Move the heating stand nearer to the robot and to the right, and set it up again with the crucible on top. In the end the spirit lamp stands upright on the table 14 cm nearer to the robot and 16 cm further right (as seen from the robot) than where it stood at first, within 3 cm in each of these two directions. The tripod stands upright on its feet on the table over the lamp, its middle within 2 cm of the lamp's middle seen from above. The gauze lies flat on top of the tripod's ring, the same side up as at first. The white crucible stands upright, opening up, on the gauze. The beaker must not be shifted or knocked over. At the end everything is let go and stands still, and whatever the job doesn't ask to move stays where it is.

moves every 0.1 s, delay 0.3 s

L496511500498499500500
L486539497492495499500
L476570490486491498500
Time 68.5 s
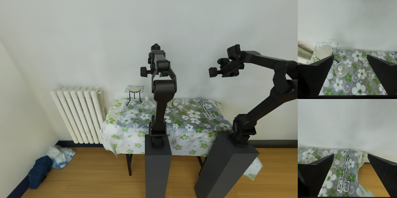C529 R628562444502568573600497499086 L510556441502567574600495503087

L472586481482489498500
L475579476483490498500
L484553480489492498500
L493522490496496499500
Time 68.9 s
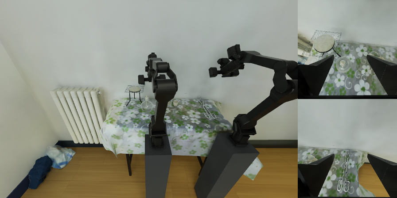C529 R628562444502568573600497499086 L502579437496579561599494513086

L498504498
hold
hold
hold
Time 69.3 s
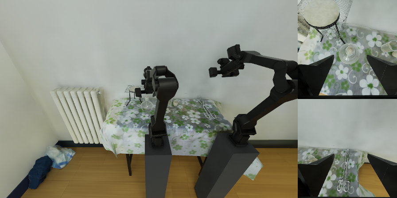C529 R628562444502568573600497499086 L499592431494585553598494521086

L499504504500500500474
L498509508500500500474
L498508507500500500487
L498508506500500500489
L499509506500500500477
L499508505500500500492
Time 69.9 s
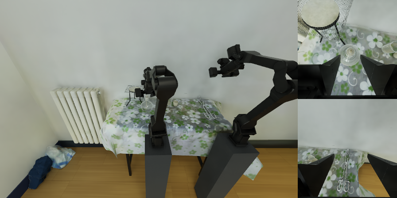C529 R628562444502568573600497499086 L498594433493584553598494521063

L499507505500500500509
L499507504
L499507505
L499505504
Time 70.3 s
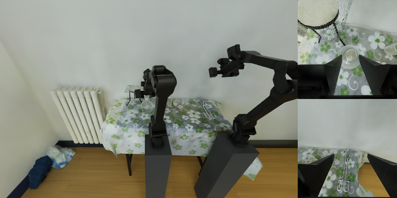C529 R628562444502568573600497499086 L498597435493585553598495521039

L499505503
L499505503
L499504503
L500502501500500500461
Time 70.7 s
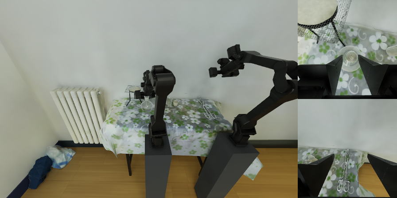C529 R628562444502568573600497499086 L497600437493585553598495521039

L500500500500500500461
L500500500500500500474
L500500500500500500477
L500500500500501500477
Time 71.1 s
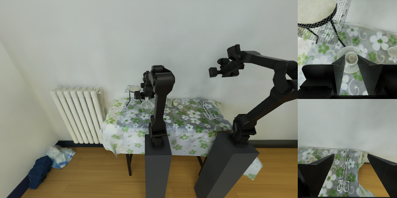C529 R628562444502568573600497499086 L497601437493585553598495521024

L500500500500500500477
L500497500
L500495500
L500491500
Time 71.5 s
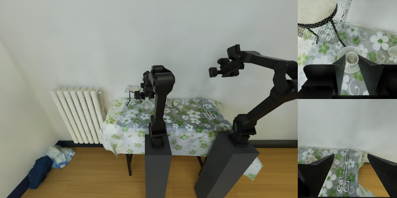C529 R628562444502568573600497499086 L497601437493585553598495521024

L500489499
L500486500
L500487500
L500491500
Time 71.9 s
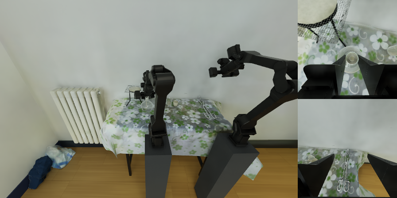C529 R628562444502568573600497499086 L497599437493585552598495521024

L500495501
L500497502
L500497502
L500498501
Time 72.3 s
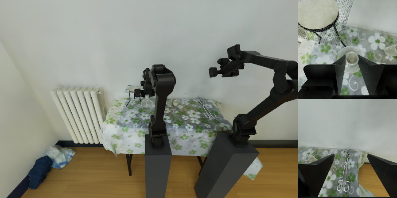C529 R628562444502568573600497499086 L497596436493585552598495521024

L500498501
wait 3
L507498498500503500490
L527497490500510500490
L550496478500519500490
L565497464499526500490
L569499453499529500490
L563503448499530500490
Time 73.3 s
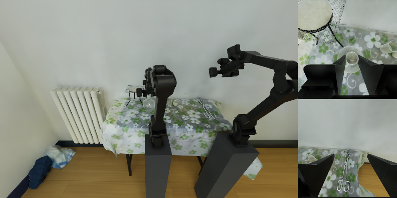C529 R628562444502568573600497499086 L506594433500584554599495509024

L551507448500528500490
L536507457500523500490
L521505472500515501490
L508503488500506501490
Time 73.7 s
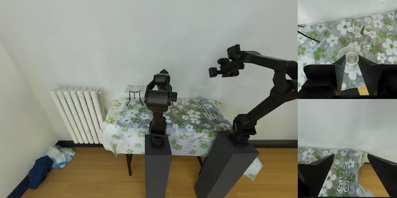C529 R628562444502568573600497499086 L529594414522585549595494468024

L502501497
hold
hold
hold
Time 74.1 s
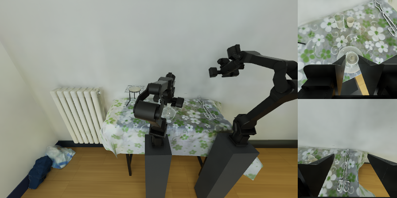C529 R628562444502568573600497499086 L533595407527585546590495456024

L500503500
L499505500
L500506500
L500505500
L500503500
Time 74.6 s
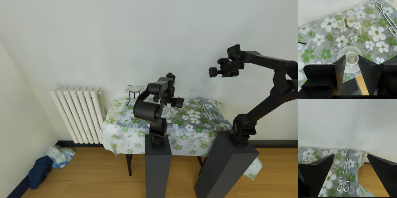C529 R628562444502568573600497499086 L533596407527585546590495457024

L500504500
L500505500
L500506500
L500505500
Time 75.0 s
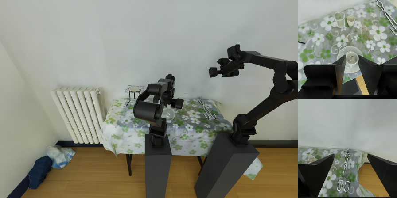C529 R628562444502568573600497499086 L533597407527585546590495457024

L500505499
L500504499
L500505500
L500505500
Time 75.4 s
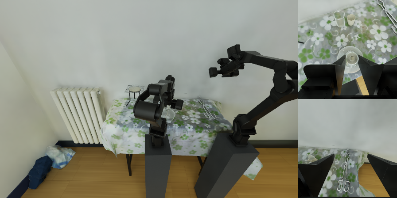C529 R628562444502568573600497499086 L533599407527585546590495457024

L500504500
L500502499499500500537
L500501499499500500537
L500500500500500500533
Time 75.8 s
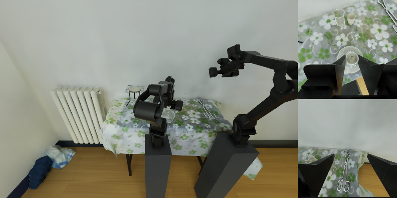C529 R628562444502568573600497499086 L533601407527585546590495457024

L500501499500500500512
L500502499
L500502499
hold
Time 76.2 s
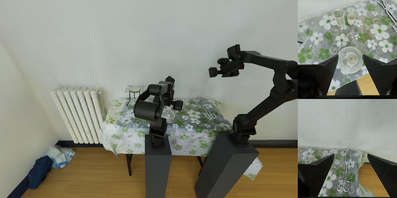C529 R628562444502568573600497499086 L533600408527584547590495457060

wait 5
L500490500
L498468498
L497450494
L497456493
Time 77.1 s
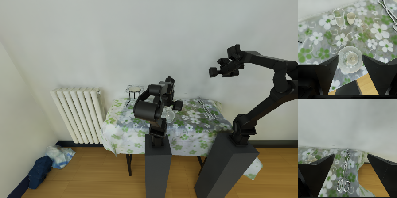C529 R628562444502568573600497499086 L533600408527585546590495457060

L498478496
L499495499
hold
hold
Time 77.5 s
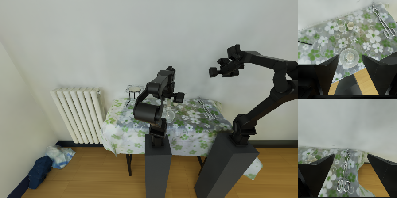C529 R628562444502568573600497499086 L532585406527585546590495457060

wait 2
L497494504501498500500
L487479513504491498500
L471457524509482497500
L456440529514476497500
L443428526516471498500
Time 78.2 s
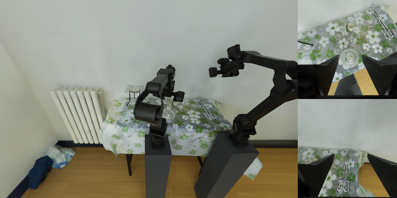C529 R628562444502568573600497499086 L531582408526583549592495461060

L435424518517469499500
L434425507517469500500
L440434497515472501500
L453448492512478502500
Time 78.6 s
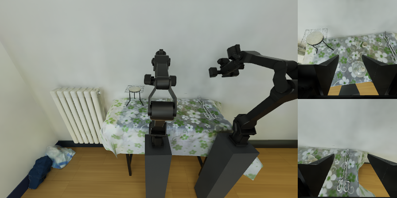C529 R628562444502568573600497499086 L512556417505570571600496496060

L471469492507487501500
L488488496502495500500
L498498499
hold
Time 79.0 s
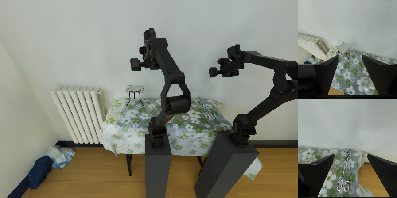C529 R628562444502568573600497499086 L494535415480556580596496527060

hold
hold
hold
R494500504501497499500
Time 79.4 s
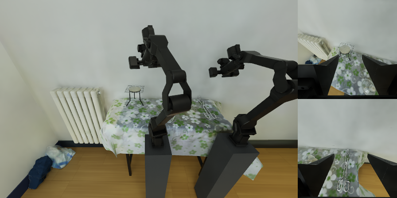C529 R628562444502568573600497499086 L494535415481556580596495527060

R477501512504488495500
R454502521508477490500
R432503524513469487500
R419503520516465486500
R413503512517464486500
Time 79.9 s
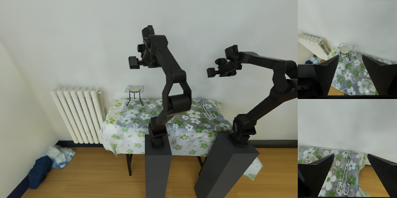C529 R621563449495565576599491514086 L494535415481557580596495527060

R418503503517467487500
R432502496515474490500
R457502495510484494500
R483501498504494498500
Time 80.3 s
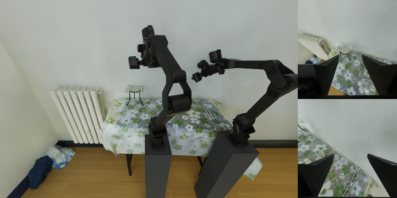C529 R589565457467551580577466554086 L494535415480557580596495527060

R497500500
hold
hold
hold
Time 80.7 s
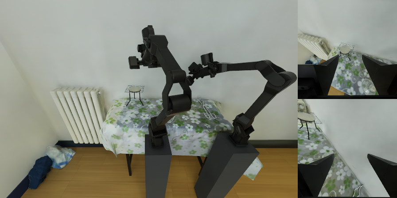C529 R579566456458546578567457561086 L494535415480557580596495527060

R497500502501499499500
R488499506504496498500
R476499512508492496500
R464499518512489494500
R453501521516486493500
R444503521519484491500
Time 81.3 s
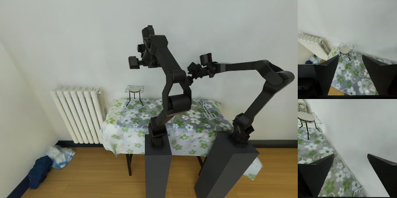C529 R574566459456543578563453562086 L494535415480557580596495527060

R436507519522483491500
R431511515524483491500
R428516510526483491500
R428520504527483491500
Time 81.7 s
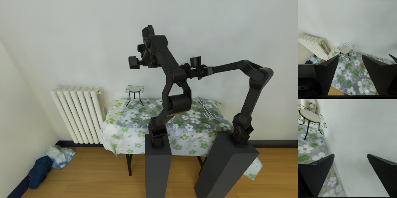C529 R554568470443530576542431559086 L494535415480557580596495527060

R430523497528484492500
R434526490527486494500
R441528485526488495500
R449529481524490496500
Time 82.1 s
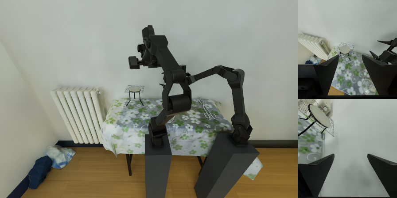C529 R525575474427513568520410538086 L494535415480557580596495527060

R458526480521492497500
R467522481518494498500
R476516484513495499500
R487510490508497499500
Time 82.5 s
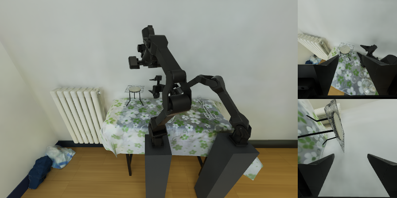C529 R503586468418497557510401509086 L494535415480557580596495527060

R495502496503499500500
hold
hold
hold
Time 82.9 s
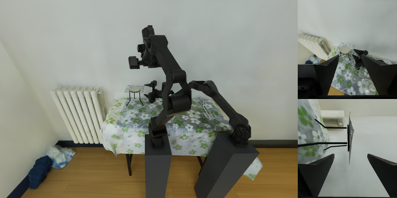C529 R497591464415492552508400497086 L494535415480557580596495527060

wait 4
R497499502500500500484
R492498503501500500484
R490497505501500500494
R490499505500500500507
R489500506500500500477
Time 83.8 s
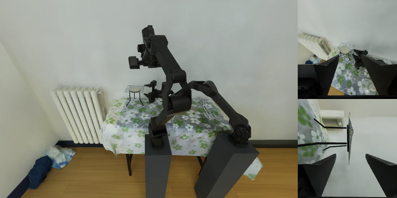C529 R495590465415491552508400496063 L494535415480557580596495527060

R488500506500500500479
R487500507500500500492
R487500507500500500509
R490501506
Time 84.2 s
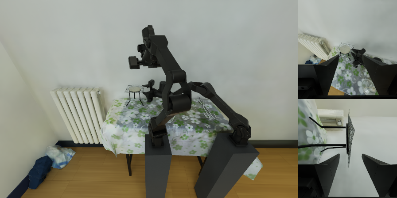C529 R491590467415491552508400496040 L494535415480557580596495527060

R493501505
R496501503500500500460
R499501501500500500460
R500501500500500500465
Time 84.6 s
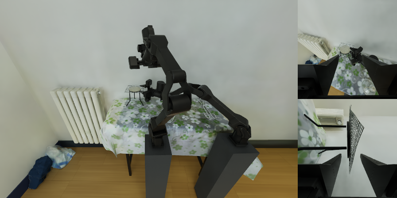C529 R487590470415491552508400496049 L494535415480557580596495527060

R500502500500500499487
R500498500500500500494
R500497500500500500494
R500498500500500500494
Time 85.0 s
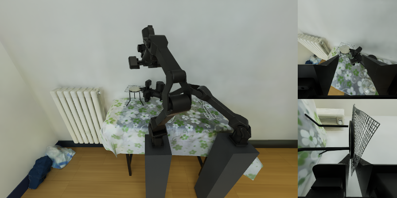C529 R486591470415492552508400497006 L494535415480557580596495527060

R500496500
R500495500
R502489497
R503486495
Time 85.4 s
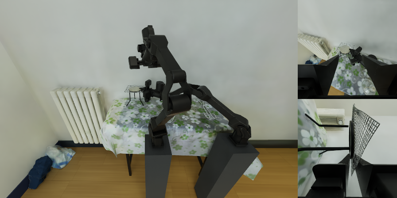C529 R486591470415493552507400497006 L494535415480557580596495527060

R502491496
R502491497
R502490495
R502491496
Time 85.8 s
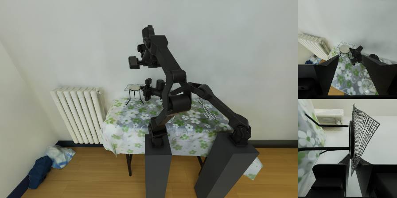C529 R487586469415492551508400497006 L494535415480557580596495527060

R502490496
R503490495
R503491497
R502489496
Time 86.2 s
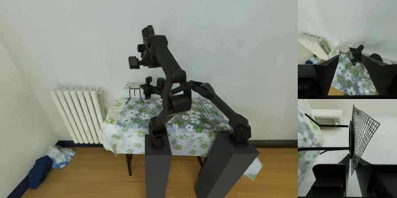C529 R487583467415492551507400497006 L494535415480557580596495527060

R502489495
R502492496
R503490496
R503489496
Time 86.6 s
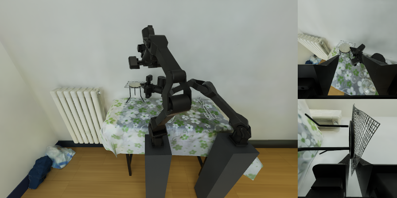C529 R488579466415492552507400497006 L494535415480557580596495527060

R502493496
R501496498
hold
hold
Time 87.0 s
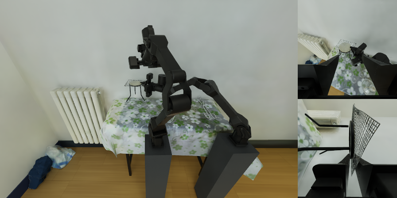C529 R489575464415492552507400497006 L494535415480557580596495527060

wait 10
R501500499
R506497498
R513493496
R520489493500501500494
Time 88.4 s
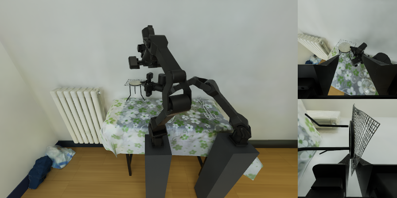C529 R489575464415492551507400497006 L494535415480557580596495527060

R527486490
R533486488500502500494
R538487484
R542488482499502499494
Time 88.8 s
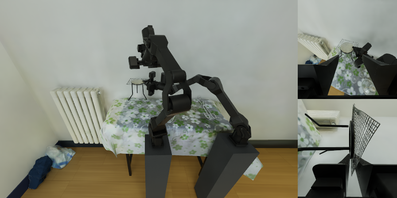C529 R497571461415492552507400497006 L494535415480557580596495527060

R546490478
R548494475499502499494
R549499474
R549501473500502499494
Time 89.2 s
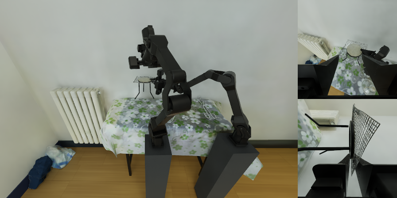C529 R513565454417493555506400497006 L494535415480557580596495527060

R548505473
R544507473500502499494
R540510475
R534511478
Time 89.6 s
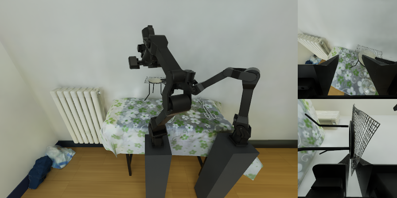C529 R533564443418494557506400497006 L494535415480557580596495527060

R528510481499501500494
R520508486
R512506492
R505502497
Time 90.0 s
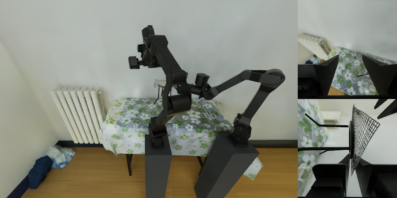C529 R547567433419494558505400497006 L494535415480557580596495527060

hold
hold
hold
hold
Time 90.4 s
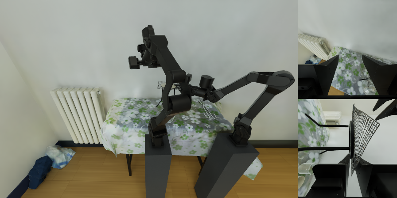C529 R550568431419494559505400497006 L494535415480557580596495527060

R498507485500497499494
R495520456499490498494
R495524448498488498494
R498514471499494499494
R500503494
hold
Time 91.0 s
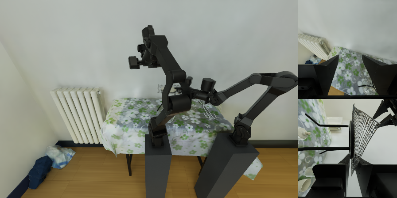C529 R548574417413497549503400500006 L494535415480557580596495527060

hold
hold
hold
R499512500499499498494
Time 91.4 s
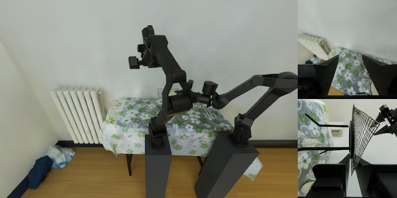C529 R548574416413496550504400499006 L494535415480557580596495527060

R499533499498499496494
R500538498498500496494
R500522498
R500504501
hold
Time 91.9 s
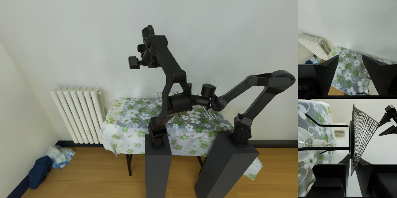C529 R548584415413501549500400502006 L494535415480557580596495527060

hold
hold
hold
hold
